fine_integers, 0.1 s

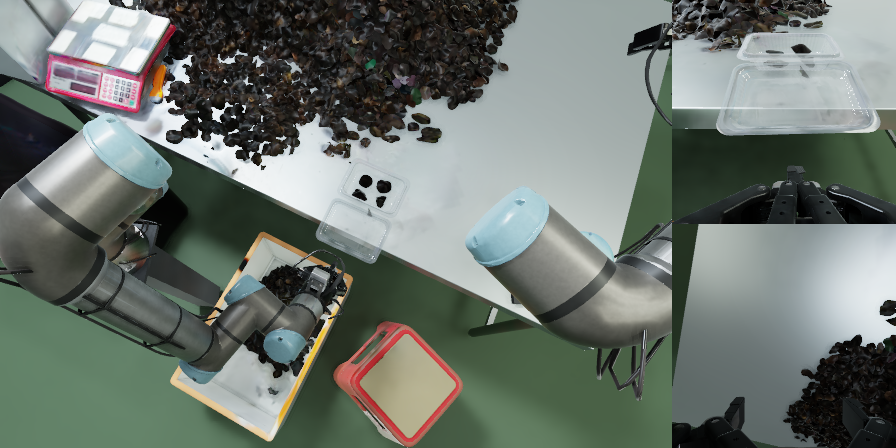R 375 -616 422, 47 2 -88, -2 100 1, 87. L 0 -15 0, 71 -29 -65, -38 -92 0, 0. Camera -234 -26 1009, 33 1 -94, 7 -100 1
37508,-61561,42229,-183,26497,167,8746,-4,-1539,0,26557,-5281,12324,0

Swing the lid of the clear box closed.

37508,-61560,42230,-183,26496,167,8760,388,-1690,-371,26568,-5270,12299,35
